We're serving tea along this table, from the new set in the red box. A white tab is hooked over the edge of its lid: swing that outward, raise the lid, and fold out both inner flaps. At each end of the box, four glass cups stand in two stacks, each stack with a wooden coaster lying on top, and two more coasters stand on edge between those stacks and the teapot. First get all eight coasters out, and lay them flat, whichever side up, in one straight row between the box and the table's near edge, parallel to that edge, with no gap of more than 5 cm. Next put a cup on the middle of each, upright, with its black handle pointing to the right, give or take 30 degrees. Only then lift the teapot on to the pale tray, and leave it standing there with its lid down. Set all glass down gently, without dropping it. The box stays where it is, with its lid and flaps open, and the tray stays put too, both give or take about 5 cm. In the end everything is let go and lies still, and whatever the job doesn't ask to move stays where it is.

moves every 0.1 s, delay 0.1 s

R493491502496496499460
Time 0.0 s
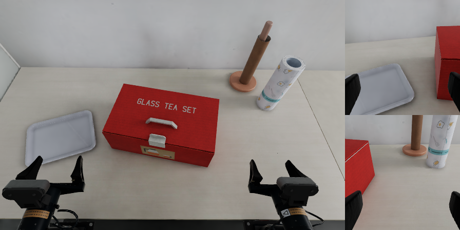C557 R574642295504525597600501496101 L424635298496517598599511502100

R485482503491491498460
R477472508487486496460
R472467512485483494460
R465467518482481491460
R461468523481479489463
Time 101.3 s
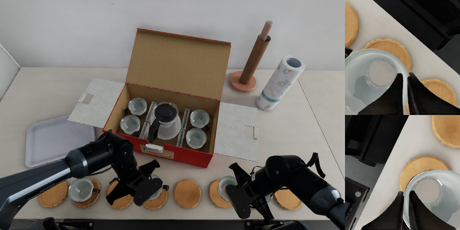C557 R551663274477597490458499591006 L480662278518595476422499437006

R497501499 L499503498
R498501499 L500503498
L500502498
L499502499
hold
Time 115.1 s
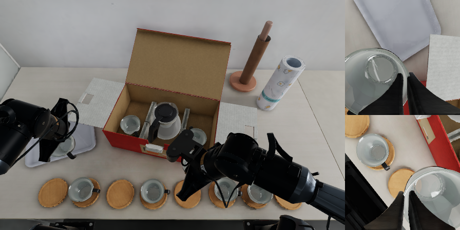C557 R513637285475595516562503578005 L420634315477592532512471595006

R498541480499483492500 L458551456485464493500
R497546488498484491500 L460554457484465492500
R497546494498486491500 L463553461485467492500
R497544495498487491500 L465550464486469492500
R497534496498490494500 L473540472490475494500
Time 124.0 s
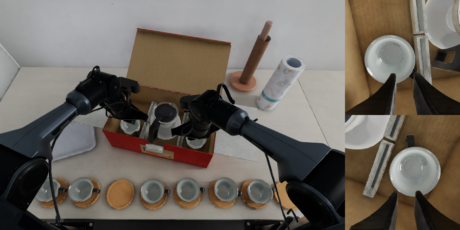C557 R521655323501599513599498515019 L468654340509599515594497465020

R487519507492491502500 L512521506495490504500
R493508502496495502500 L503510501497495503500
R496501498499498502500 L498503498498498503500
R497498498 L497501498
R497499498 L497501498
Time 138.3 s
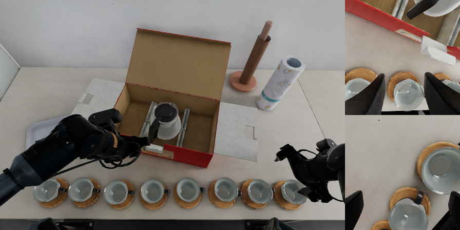C557 R592653290504598518547514413098 L472639303519595525596477513044

R463487489515449487500 L527500566512536508500
R464489489516450486500 L523502560515539509500
R467492488515454485500 L515504541517538508500
R469493488515456485500 L509505527518535506500
R474496489513463487500 L505504515515527504500
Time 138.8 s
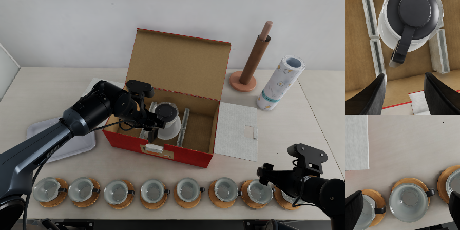C557 R577646286501590543594514469099 L483641329522593528591490461044

R477497490512467488500 L502504510511520503500
R485499493507480493500 L500502505506511502500
R492501496503490496500 L499500503503505501500
R496502498501497499500 L498500502
R498502498 L498500502
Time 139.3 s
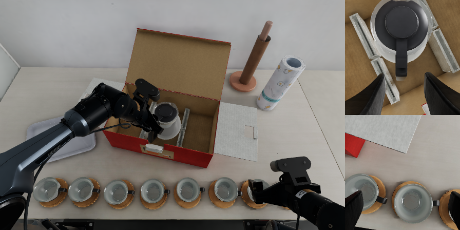C557 R570644283495584555600500510099 L485642332528590533577500436044

R501501500 L498500502
R502500501 L498500502
L498500502
hold
hold
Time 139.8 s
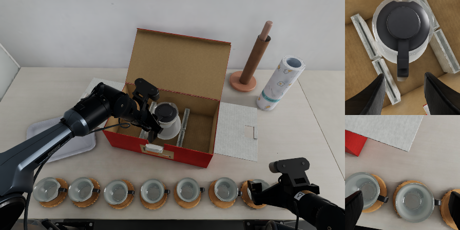C557 R569645282494584554599500511099 L485642333528590534577500436044

hold
hold
hold
L500511500498501501500
L500522500496501503500
L502530501495502504500
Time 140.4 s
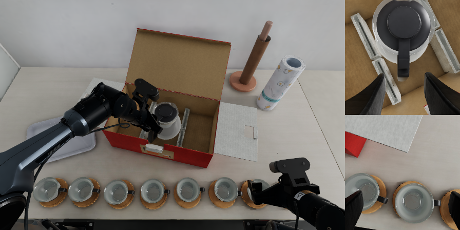C557 R569645283494583555599500510099 L485643333528590533577500436044

L503533502496501504500
L504529504498501502500
L506526506
L506520506
L506515505
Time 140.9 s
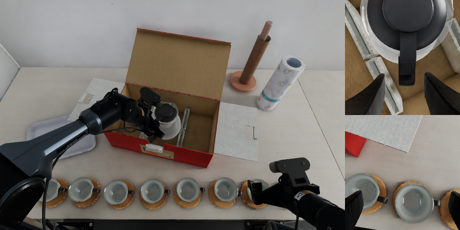C557 R569645283494583555599500510099 L485655334524593529576500435044

L504509502
L503504500
L502502499
L502501499
L502501498
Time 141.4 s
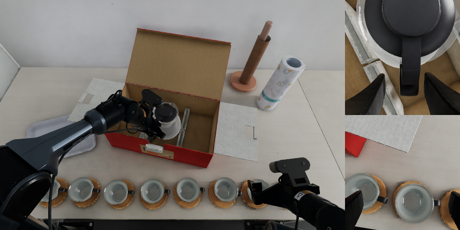C557 R569645283494583555599500510099 L486659336525592529576500436044

L502501498
L502501499
L502501499
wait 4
L500499500500500500460
L500499500500500500460
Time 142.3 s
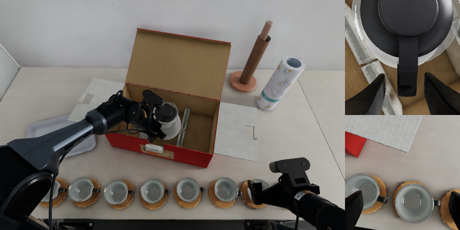C557 R569645283494583555599500510099 L486659335524593529576500435036

L500499500500500500471
L500499500500500500482
L500500500500500500481
L500499500500500500481
L502491502
L504484503
L504473502
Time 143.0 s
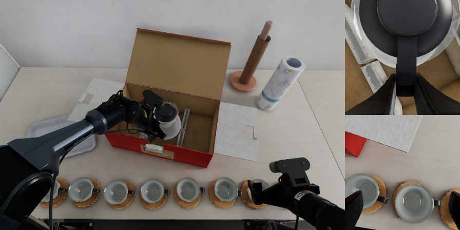C557 R569645283494583555599500510099 L486659335524593528576500435020

L503463503
L503453505503500498490
L502445506505500497490
L502434506509499495490
L502426506511499493490
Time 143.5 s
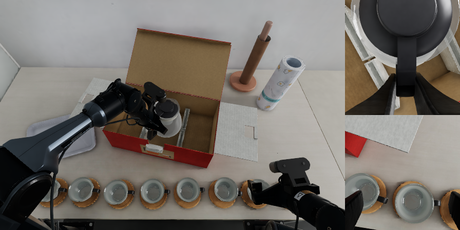C557 R569645283494583555599500510099 L487649334523594524575499434020

L500421506512499493490
L499420505513499493490
L478433501512496494490
L459447497511493496490
L440464495509490498490
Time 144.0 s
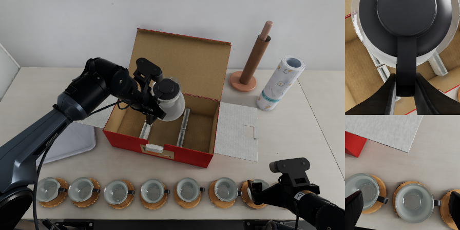C557 R569645283494583555599500510099 L486624335529589534576500435020

L431478494508488500490
L427486493507488501490
L428487493507489501490
L429486493508489501490
L430485493509489501490
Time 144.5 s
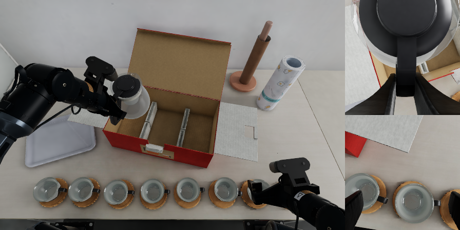C557 R569645283494583555599500510099 L457620331520589542585505448020

L431485492509490501490
L431486492509490501490
L431486492509490502490
L432487491508490502490
L432488491508490502490
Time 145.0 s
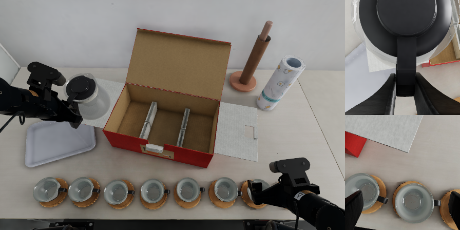C557 R569645283494583555599500510099 L427619328511586549592509463020

L432488491508490502490
L432488491508490503490
L432488491507490503490
L434494492506490503490
L436498494505490502490
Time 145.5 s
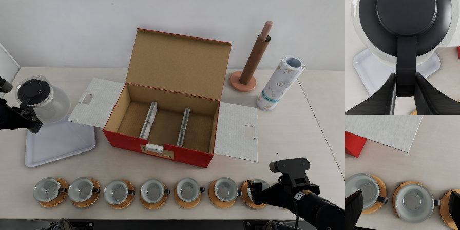C557 R569645283494583555599500510099 L398619323502584554597512477020

L457514497501493500490
L475527501498496498490
L490538503496498497490
L495544503494499496490
L496546503494499496490
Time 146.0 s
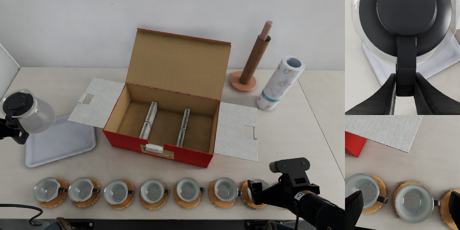C557 R569645283494583555599500510099 L385629320501587549598508484020

L496545504493499496490
L496539504494499497490
L497534504495499498490
L497518504
L497505504
